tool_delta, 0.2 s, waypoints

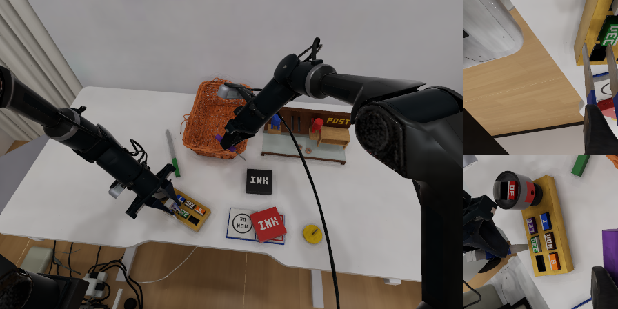R -9 494 366, -60 78 -18, 54 56 62, 13. L -146 574 229, 54 79 -30, 53 -4 85, 21. Camera 681, 0 83 56, 100 0 0

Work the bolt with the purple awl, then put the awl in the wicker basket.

R500500500500500500487 L497510496497499501498
